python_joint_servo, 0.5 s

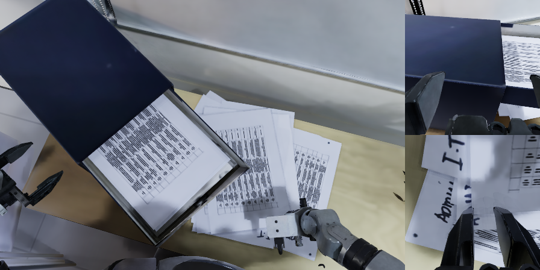R joints -84 -92 103 -40 19 25 38, 185 -173 56, 7 18 -98, 94 32 12, 18. L joints 58 70 94 11 -68 32 -79, 165 352 315, 84 -47 -26, -49 -87 1, 81. Camera 73 23 957, 30 7 -95, 21 -98 0
right.servo_j([-1.462, -1.601, 1.789, -0.702, 0.332, 0.442, 0.662])
right.gripper.move(0.018)
left.servo_j([1.015, 1.223, 1.634, 0.193, -1.187, 0.565, -1.378])
left.gripper.move(0.081)

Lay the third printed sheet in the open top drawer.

right.servo_j([-1.408, -1.410, 1.814, -0.538, 0.348, 0.459, 0.685])
